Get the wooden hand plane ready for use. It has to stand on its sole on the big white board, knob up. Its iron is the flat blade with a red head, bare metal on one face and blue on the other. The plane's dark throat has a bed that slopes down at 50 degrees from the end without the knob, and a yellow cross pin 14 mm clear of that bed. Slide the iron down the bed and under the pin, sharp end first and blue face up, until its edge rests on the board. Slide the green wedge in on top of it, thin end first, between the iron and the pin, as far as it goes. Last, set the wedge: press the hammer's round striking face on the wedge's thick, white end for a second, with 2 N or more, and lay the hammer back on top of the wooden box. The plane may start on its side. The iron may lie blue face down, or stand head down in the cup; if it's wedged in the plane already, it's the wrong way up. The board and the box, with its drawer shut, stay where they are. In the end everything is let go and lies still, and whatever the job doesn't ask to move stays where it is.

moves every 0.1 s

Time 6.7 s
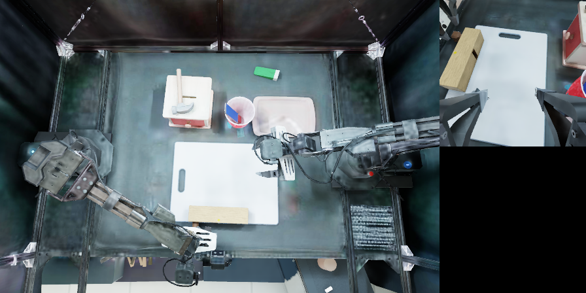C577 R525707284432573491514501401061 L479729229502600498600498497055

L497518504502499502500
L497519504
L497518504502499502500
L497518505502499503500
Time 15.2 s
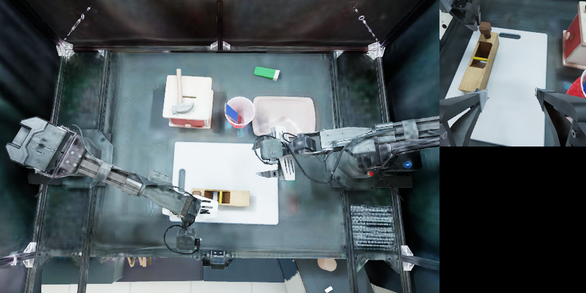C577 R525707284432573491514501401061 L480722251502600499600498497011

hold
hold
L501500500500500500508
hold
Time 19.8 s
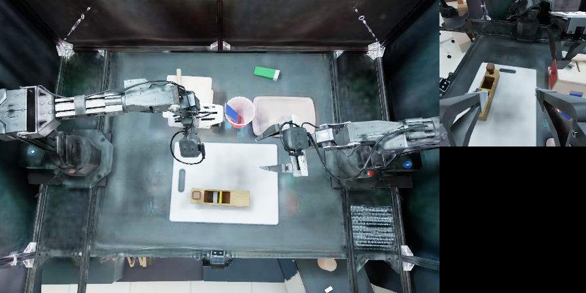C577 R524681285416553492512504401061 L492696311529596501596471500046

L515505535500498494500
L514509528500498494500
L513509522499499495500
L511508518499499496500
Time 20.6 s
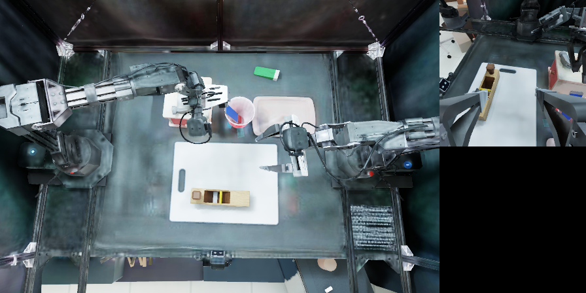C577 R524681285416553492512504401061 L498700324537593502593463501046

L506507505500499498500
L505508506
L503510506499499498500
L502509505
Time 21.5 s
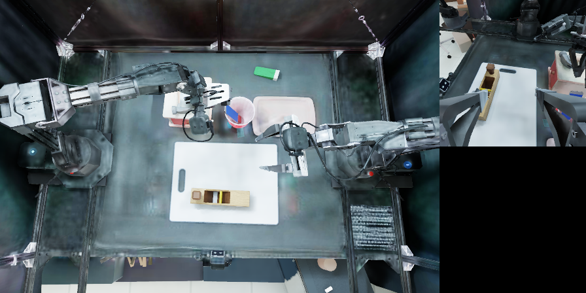C577 R524681285416553492512504401061 L500702326541591502591459501046

L500504500
hold
hold
hold
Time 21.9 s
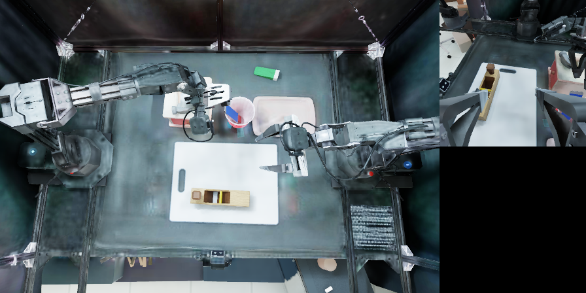C577 R524681285416553492512504401061 L500703326540592502592460502046

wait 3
L501500500
L502502500
L503504500
L504506501500499499500
L505505500
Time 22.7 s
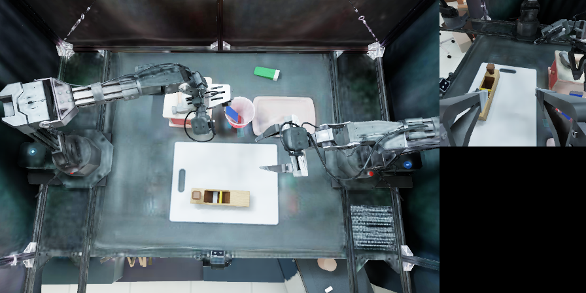C577 R524681285416553492512504401061 L501705326540591502591459502046

L504506499
L504508499
L504508498
L503508499
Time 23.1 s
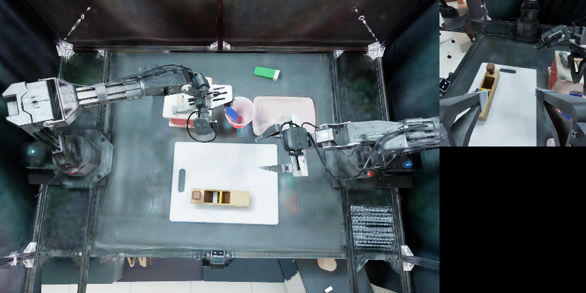C577 R524681285416553492512504401061 L503707327541591502591459502046

L503507498
L503507499
L503508498
L503508498
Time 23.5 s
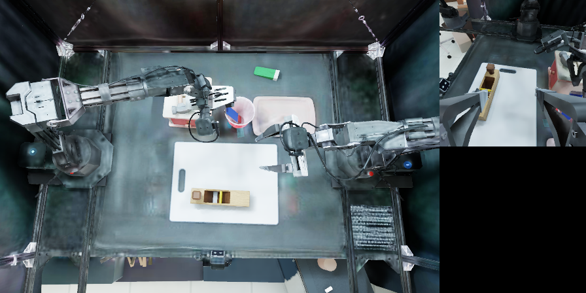C577 R524681285416553492512504401061 L504709327541591503591459503046

L502508498
L502507497
L502506497
L502504497
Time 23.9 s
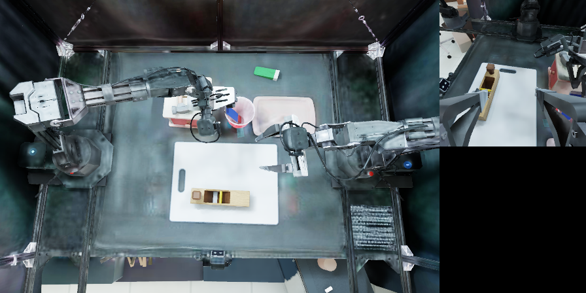C577 R524681285416553492512504401061 L504711327541591503591459503046

L500503497
L500501496
L500501496
L500501496
L500501496
L500501497
L500500497
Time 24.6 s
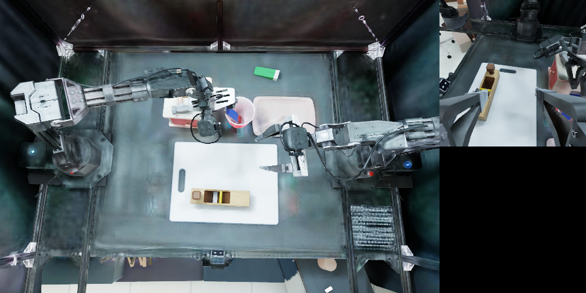C577 R524681285416553492512504401061 L505711327541591502591459503046

hold
hold
hold
L501498501
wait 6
L500499501500500500460
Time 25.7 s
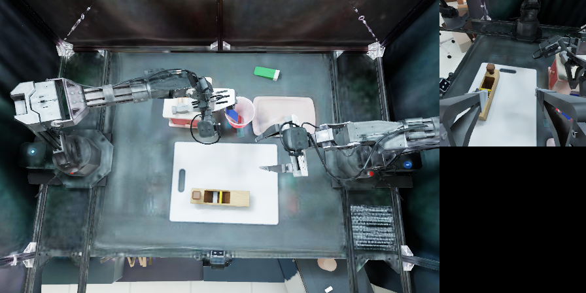C577 R524681285416553492512504401061 L504712326540591502591460503040

L500499501500500500460
L500498501500500499468
L500499501500500500488
hold
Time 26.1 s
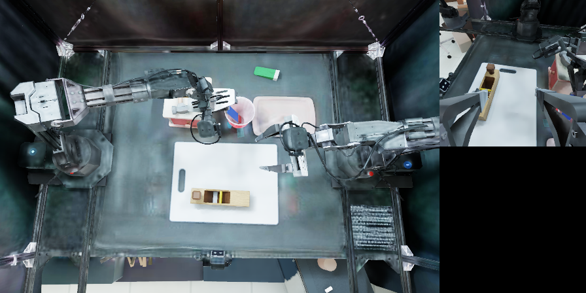C577 R524681285416553492512504401061 L505712326540591502591459503005

hold
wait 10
R500498500499500503493 L500496500
R500496499499501506493 L500492501
R499494500498502512495 L499479501
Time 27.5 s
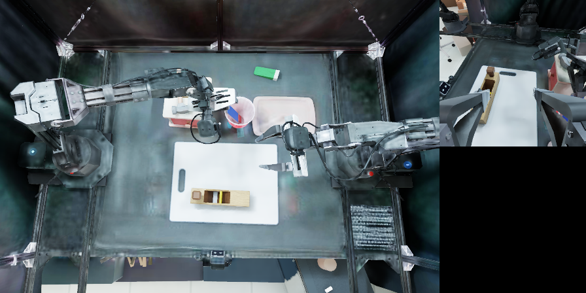C577 R523680284413549492511503401055 L505710326540592502592460503005

R499494499497502516500 L500467500
R498497499497501517500 L499457500
R498501498497501516500 L499452500
R498504498497501514500 L499456500
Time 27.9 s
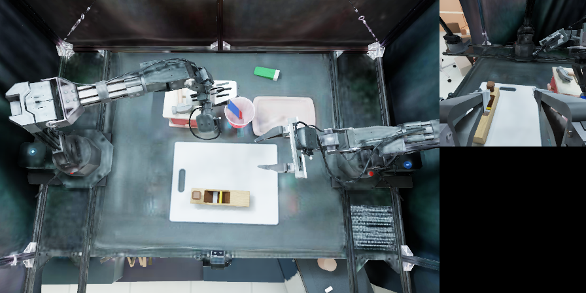C577 R522679284405530492509501400054 L505698326540592502592460502005

R496508497497502513500 L499456500
R494515497497502512500 L499454499500500498496
R495518497496502510500 L498456499
R493523497497502510500 L497456498500500493496
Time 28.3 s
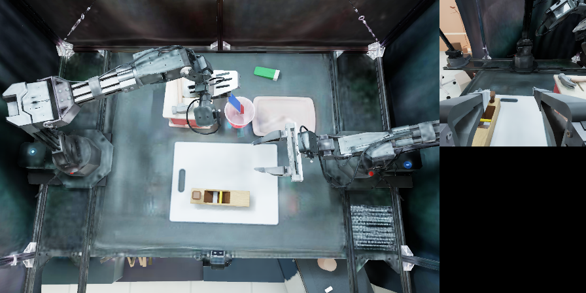C577 R520683283401516493506498400054 L505685326541591501591459501005

R490529496498502511500 L496455497500500489496
R493521496499501508500 L496465498499499490496
R491521497500502509500 L493471495499500486496
R486524497500503510500 L490475491499501482496
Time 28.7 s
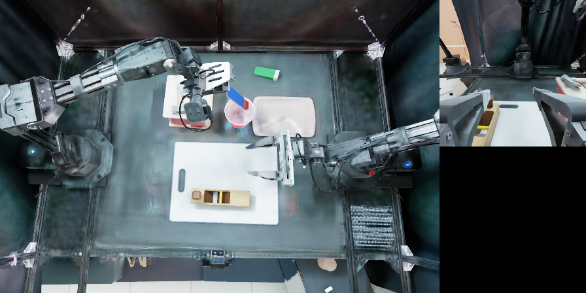C577 R516690282400504496504498400054 L504673325554584501584446501005

R483522497501504513500 L484476486498500479496
R483518498502505515500 L481479483498500478496
R485508499502504514500 L477485478498500478496
R488502499501503512500 L473489475497499478496
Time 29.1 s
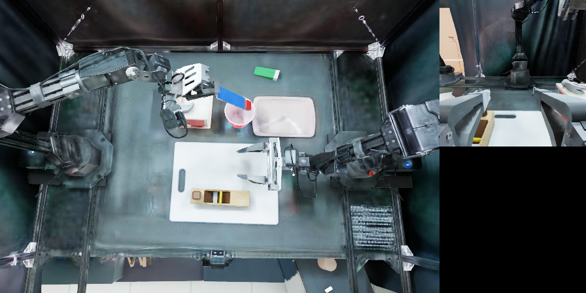C577 R510696281401488500500500400054 L497664319574567500567426501005

R494499500500502507500 L471495471497499479496
R498498501500501503500 L471501469497499481496
L479506473497500487496
L479511473497500489496
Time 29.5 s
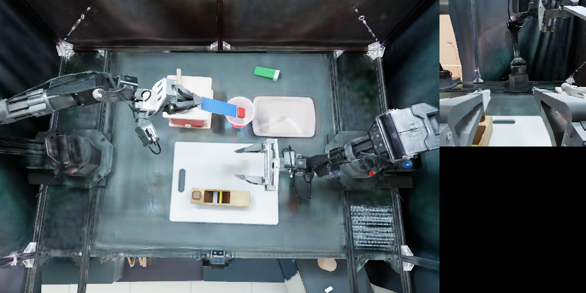C577 R509696281401484502498500400054 L487661310588548499548412502005

L477516472497500489496
L476517470497500488496
R500498500 L477523469497500490496
L478527471497500491496
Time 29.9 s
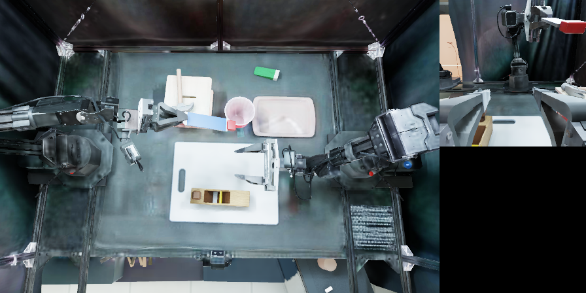C577 R509696281401484502498500400054 L479664300594534498534406503005

L478530470497501492496
L486525481497501496496
L489529481497501497496
L488534479497499498496
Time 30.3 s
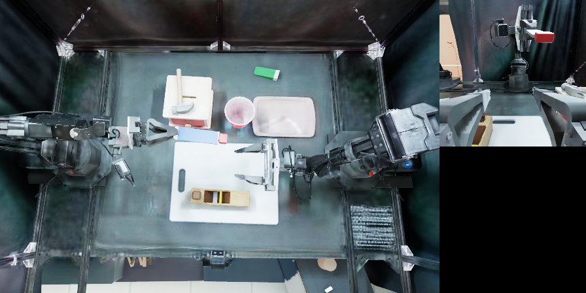C577 R509696281401484502498500400054 L473670293597525498525403504005

L492529482498502498496
L492529481499504497496
L495524491501503499496
L498526486504503499496
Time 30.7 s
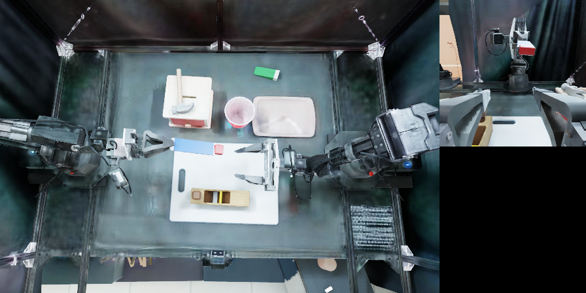C577 R509696281401484502498500400054 L470675287598520495520402507005

L501528484505502499496
L502530484
L502527488501500500496
L502525491
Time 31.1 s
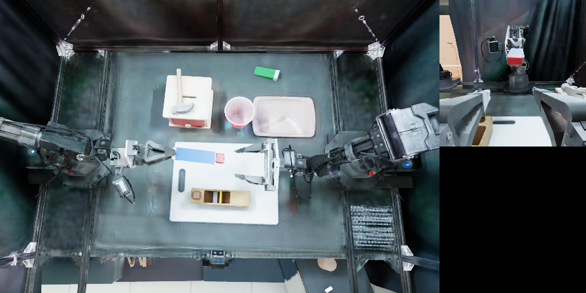C577 R509696281401484502498500400054 L471681283599516495516401504005

L501521494
L502519495501499502496
L504519496502498503496
L505518496502498502496
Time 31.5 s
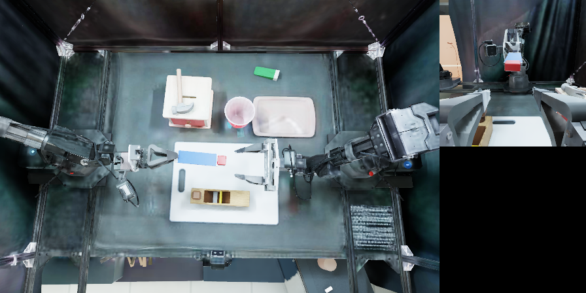C577 R509696281401484502498500400054 L472683281599515497515401503005

L505517496502498502496
L506516496502498502496
L504513496
L502510497
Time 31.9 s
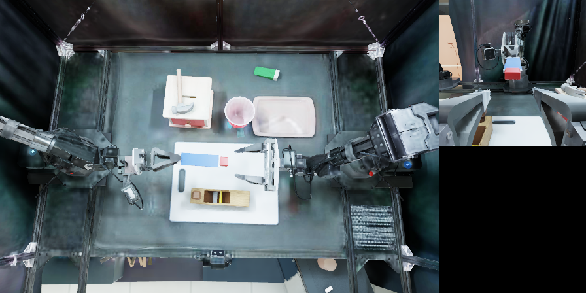C577 R509696281401484502498500400054 L473686280599516499516401502005

L501507498
L501506498
L501506498
L501505498
